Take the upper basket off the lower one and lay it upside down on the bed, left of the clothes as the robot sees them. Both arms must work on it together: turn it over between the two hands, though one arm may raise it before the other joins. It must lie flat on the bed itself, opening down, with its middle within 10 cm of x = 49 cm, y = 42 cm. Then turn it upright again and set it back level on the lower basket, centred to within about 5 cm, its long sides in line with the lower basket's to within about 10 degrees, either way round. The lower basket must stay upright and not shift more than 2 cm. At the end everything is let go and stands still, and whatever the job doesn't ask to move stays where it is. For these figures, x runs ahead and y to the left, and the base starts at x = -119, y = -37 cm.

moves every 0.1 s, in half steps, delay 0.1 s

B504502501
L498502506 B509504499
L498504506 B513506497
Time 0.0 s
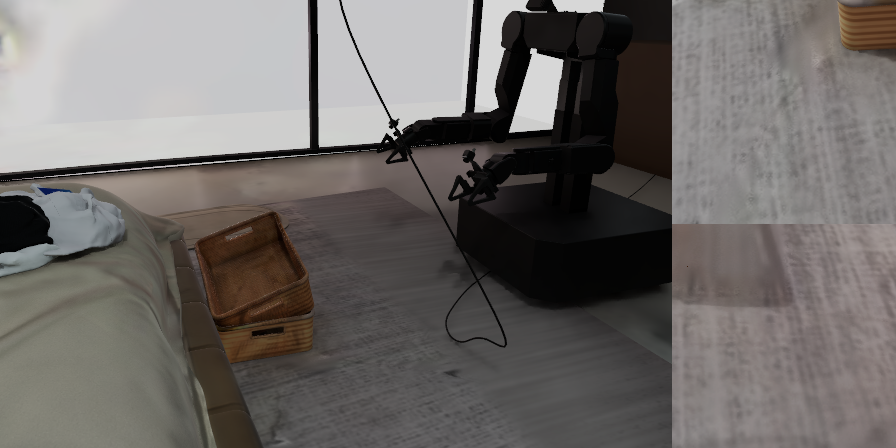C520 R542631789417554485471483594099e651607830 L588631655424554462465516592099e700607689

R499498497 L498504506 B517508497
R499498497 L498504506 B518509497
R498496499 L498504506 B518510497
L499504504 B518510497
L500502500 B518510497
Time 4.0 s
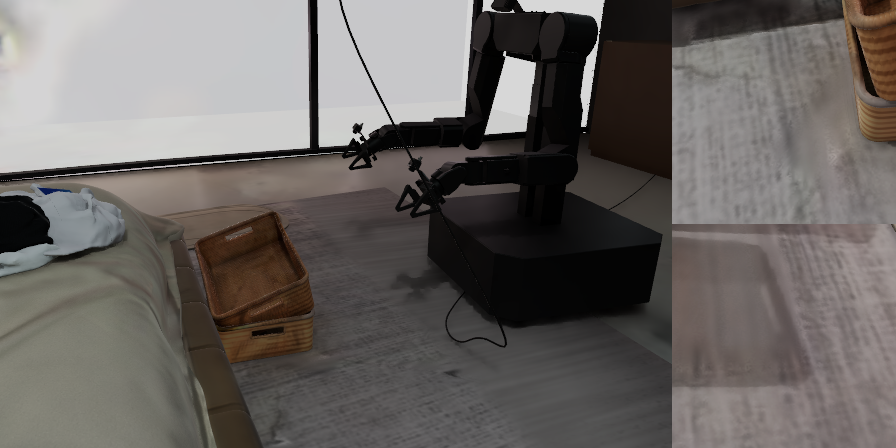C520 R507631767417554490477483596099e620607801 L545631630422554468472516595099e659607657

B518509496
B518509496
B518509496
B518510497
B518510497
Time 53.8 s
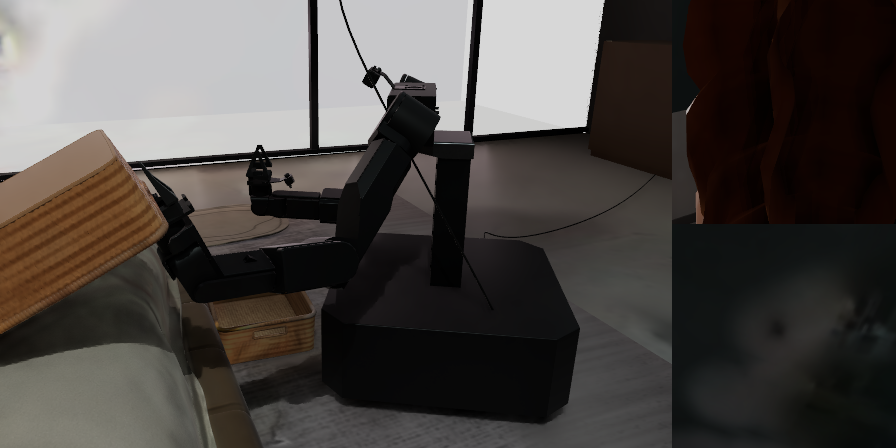C520 R442600689500400493500493600064e522646695 L424560472463409483417540462034e504618513

L505574505510502482517
L505578507507502481511
L503578506509500478516
L503580504509500476511
L503578504509502476517
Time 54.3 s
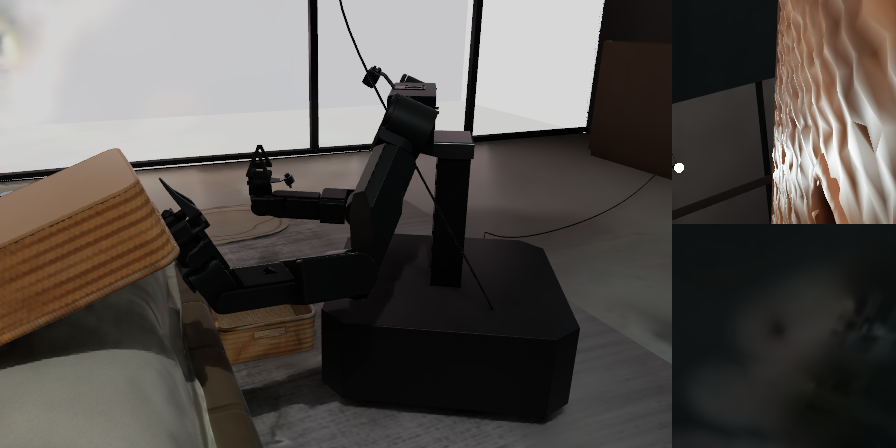C520 R442600689500400493500493600064e522646695 L427569474455413479421549464057e512623514

L502578502511502476512
L493578497511500476517
L487578494511500476511
L474578486511500476517
L469578484509500478511
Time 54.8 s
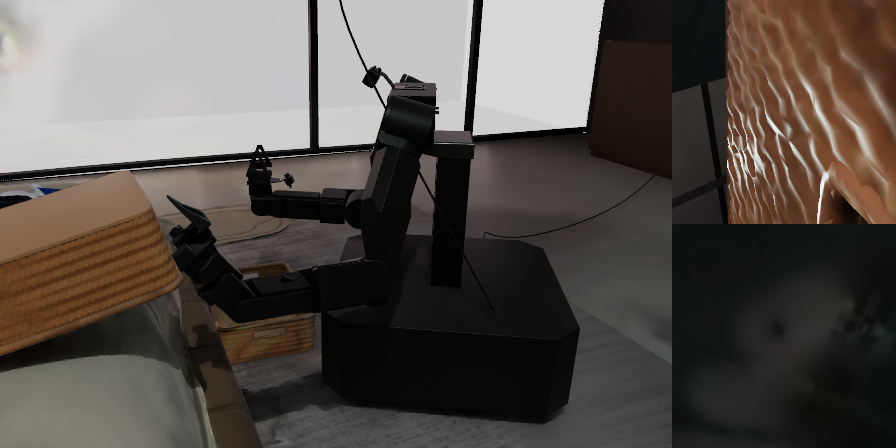C520 R442600689500400493500493600064e522646695 L426579474445420474427561468083e518626514

L463586479511498476515
L457592472513498476510
L457588480509500478506
L463586481510500482500
L471588484510498484500
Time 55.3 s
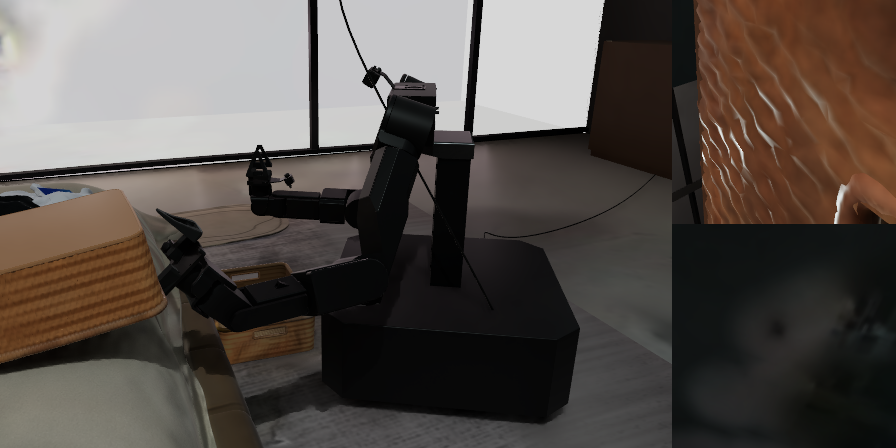C520 R442600689500400493500493600064e522646695 L419587471439426473432567469098e516626515

L478590485510498486500
L482588490513500476500
L486586490517500467500
L501576506511502466500
L506564513509502468500
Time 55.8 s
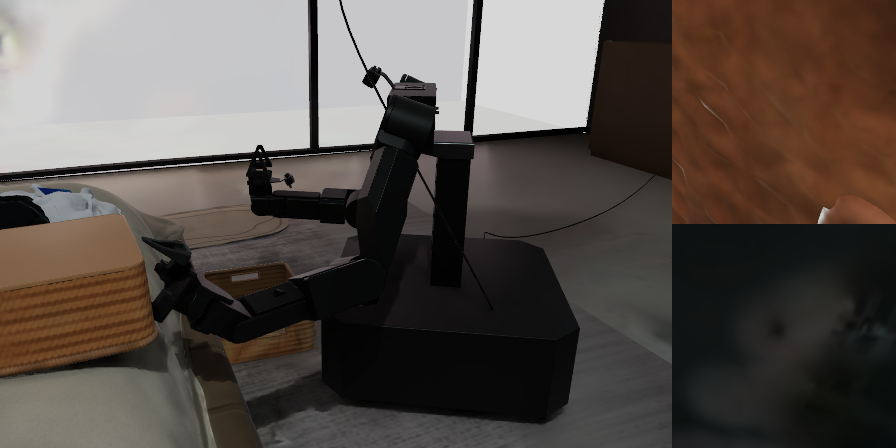C520 R442600689500400493501493600064e522646695 L416599468430438465443579476098e517627515

L512556512508504473500
L514560512506504475500e554500484
L513568506509500476500e547500487
L509560503505500481500
L507562507504502483500
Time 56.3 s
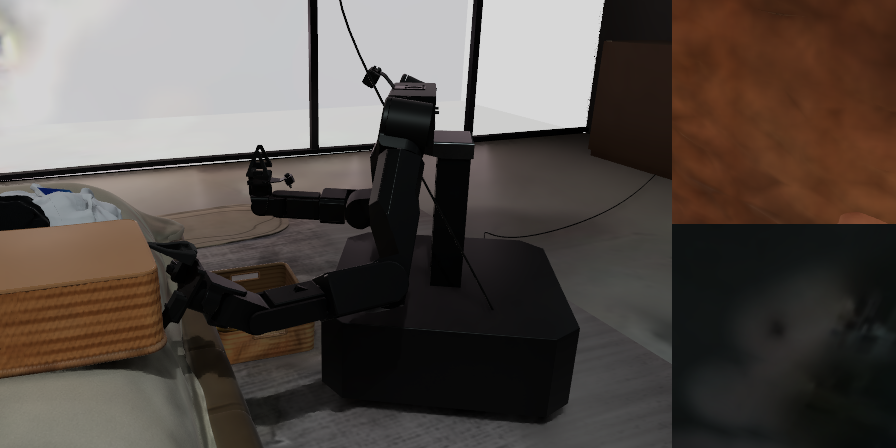C520 R442600689500400493501493600064e522646695 L419601470423447463452585479099e527627512

L509566503506502483500
L510572502508502483500
L512576498507500481500
L514580498507498481500
L512580496507498481500
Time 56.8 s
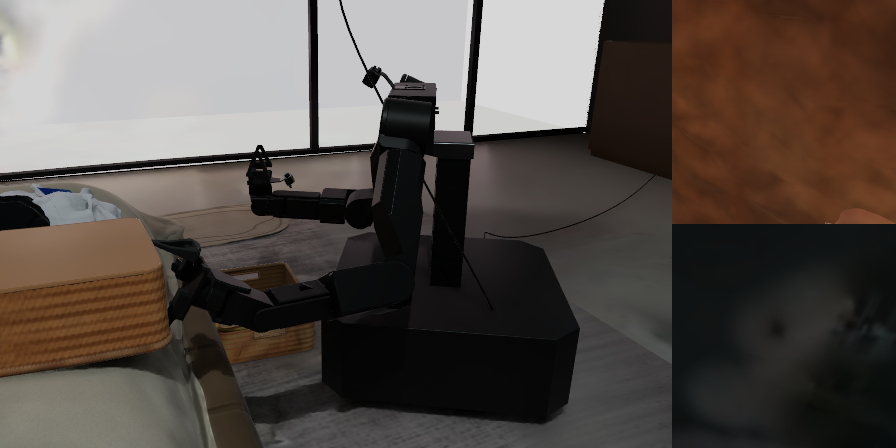C520 R442600689500400493501493600064e522646695 L420601472423448464452585479099e529626512

L509580495507498481500
L507580493507500481500
L505582493507498481500
L505580491508498483500
L505578493508498483500
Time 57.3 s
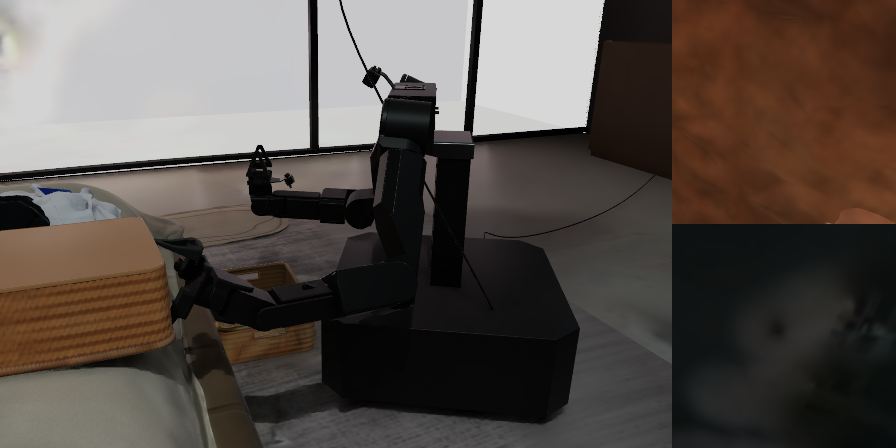C520 R442600689500400493501493600064e522646695 L421601472422448464452586479099e531627512

L503574493508498483500
L503570493506498485500
L501568496506500485500
L499546494505498491500
L497522494503498495500
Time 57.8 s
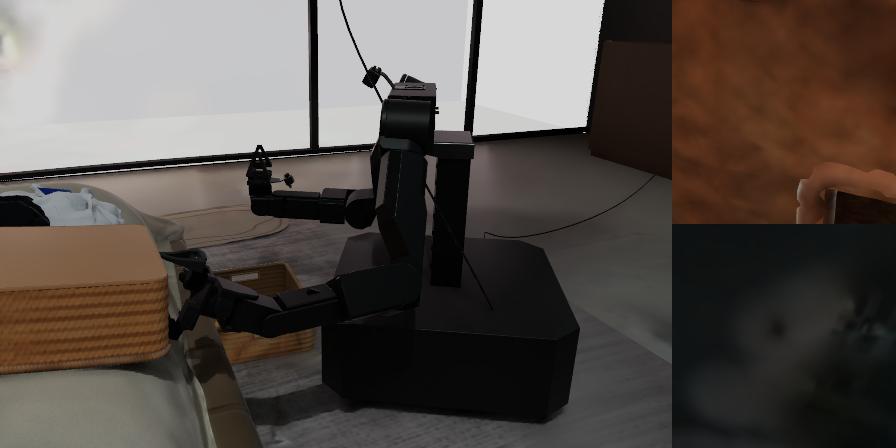C520 R442600688500400493500493600064e522646695 L422610472419455463459589482100e532628512

L497506496
L498490498
L500486498
L500484498
L500484498
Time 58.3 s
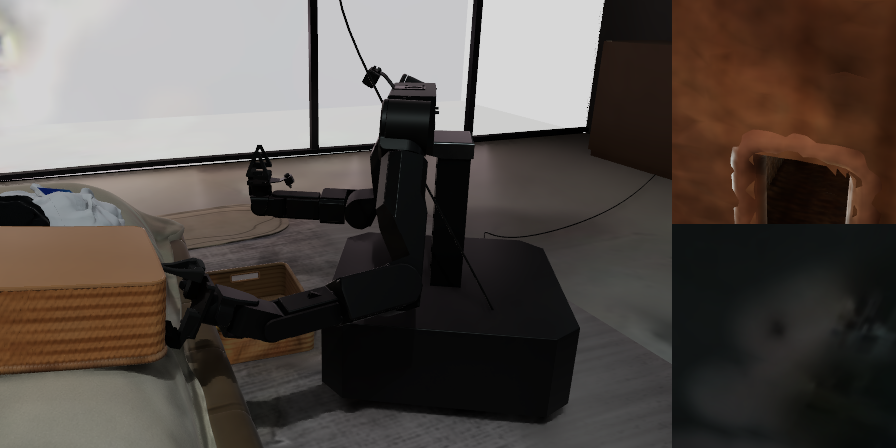C520 R442600688500400493500493600064e522646695 L421612472418457462460590483099e533628513

L498486500
L500486500
L500490500
L500490500
L500494500
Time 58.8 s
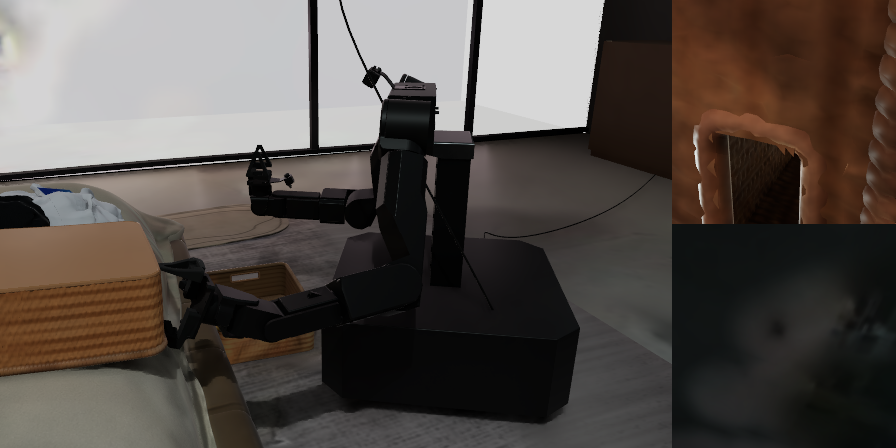C520 R442600688500400493500493600064e522646695 L421612471418457462460590482099e532628513

L500496500
hold
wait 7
L493484497497500505500
L489472496495500509500
L489462494492498515500
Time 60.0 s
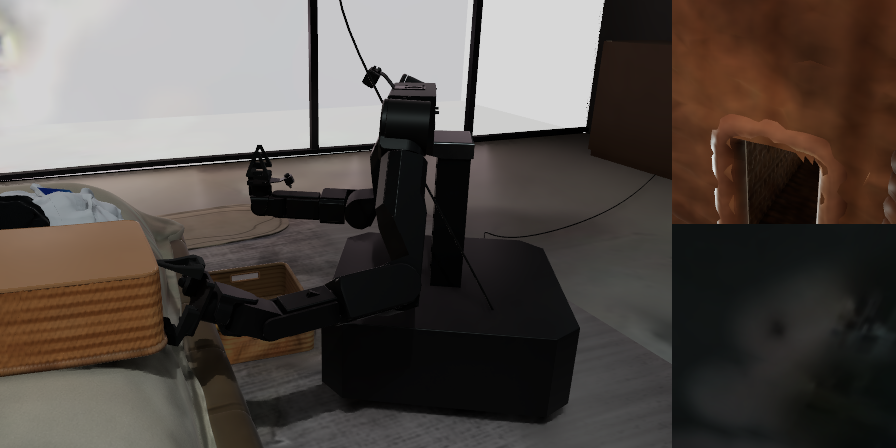C520 R442600688500400493500493600064e522646695 L421607471421452463456588481099e530628513

L495472495490498518500
L493486495490498516500
L491490495490498518500
L490490498490498518500
L490490499493498519500
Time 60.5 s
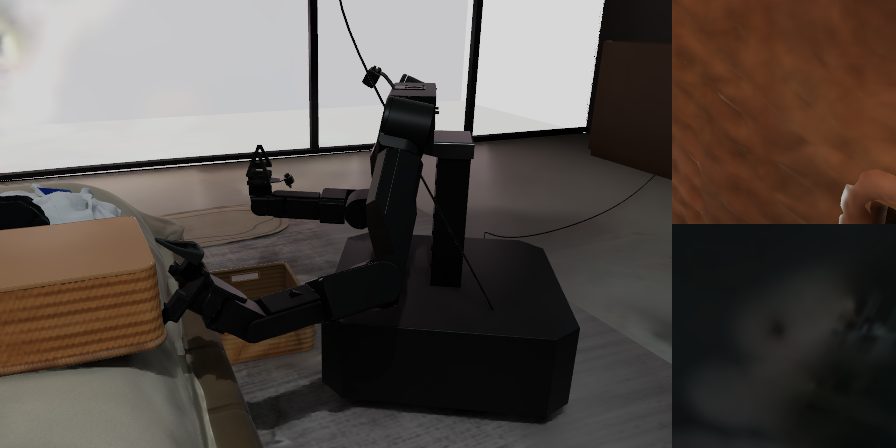C520 R442600688500400493500493600064e522646695 L420598470432434468440575472099e522627514

L496484503496500511500
L498480502
L511468508498500502500
L521450519493502507500
L523446521489502510489
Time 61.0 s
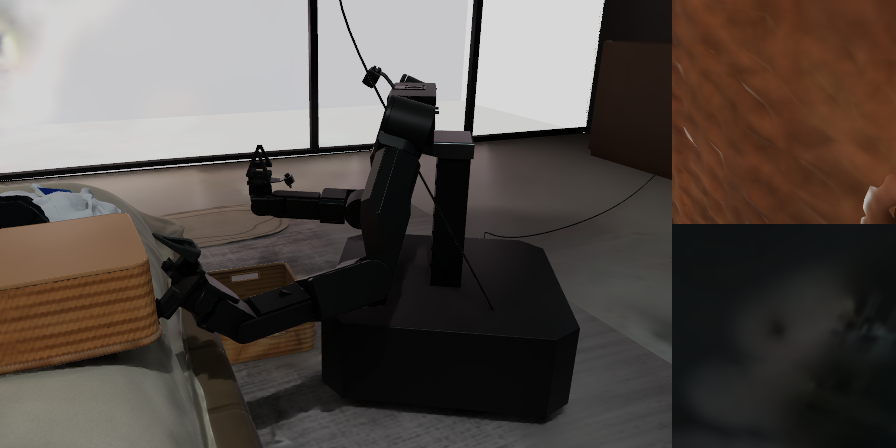C520 R442600689500400493501493600064e522646695 L420594471435431467437572472099e519627515

L527444520488502512489
L529442516490500516484
L528440514489500518490
L522442513489502518484
L515446508489500518490
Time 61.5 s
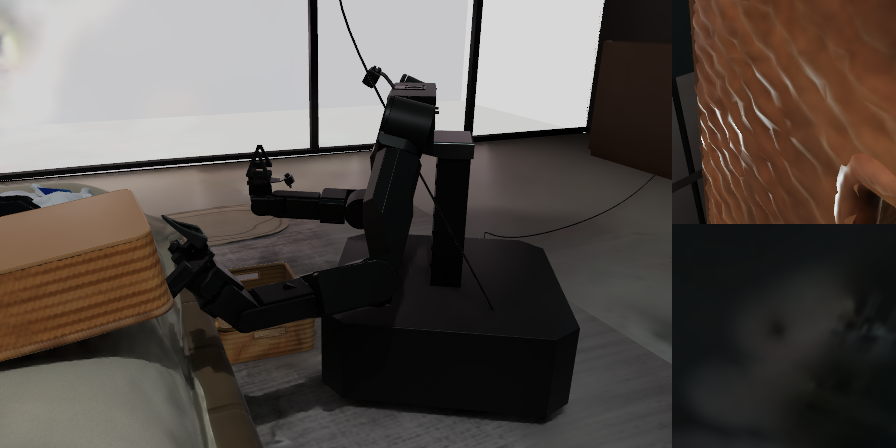C520 R442600689500400493501493600064e522646695 L425585474442424472430564468074e519626514

L509438503491500520485
L499442494492498517491
L494450489492498517484
L488456490492498515490
L484458486496498511484
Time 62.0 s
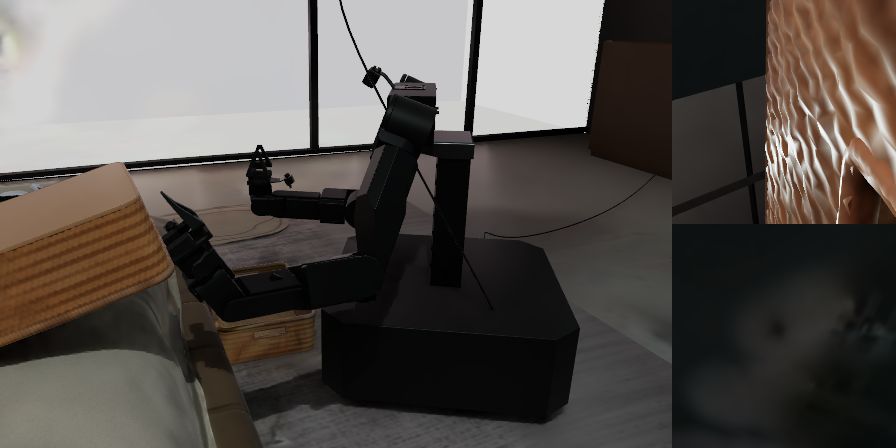C520 R442600689500400493501493600064e522646695 L425570474457412479420548463045e511622513

L482462487495500509491
L480462487497500507485
L476460487499498504490
L476460487496498503484
L476456487496498503490
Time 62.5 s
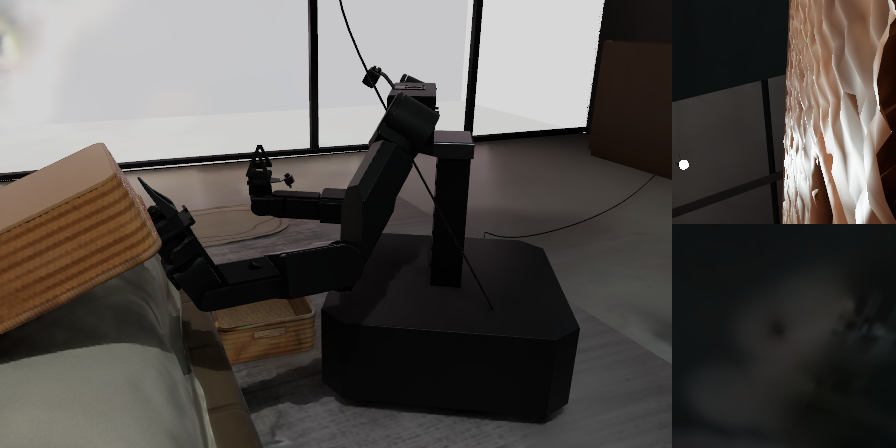C520 R442600689500400493501493600064e522646695 L420563471460411480419545463023e502616513

L476454485498498502486
L476452487498500502492
L487466492496500501486
L497480496496498501490
L502492502498498500491
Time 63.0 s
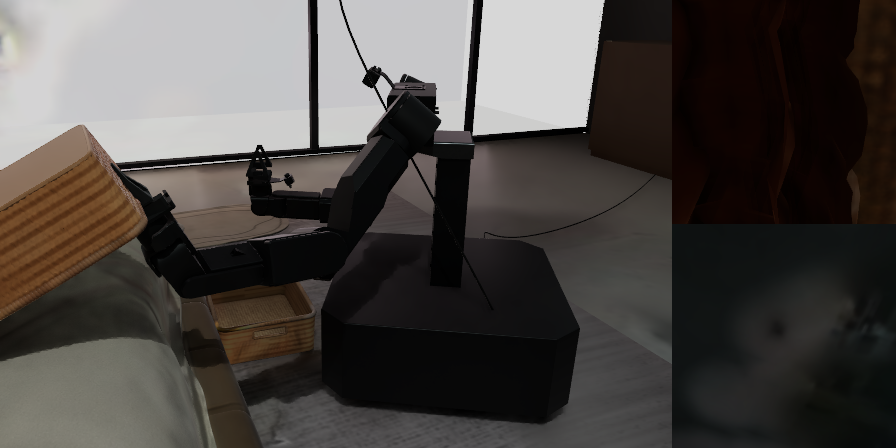C520 R442600689500400493501493600064e522646695 L415557468460411480419545463010e496611512

L503492504498500502491
L503492506
L511482508495500507491
L520470509494500511491
L524462513492500515491
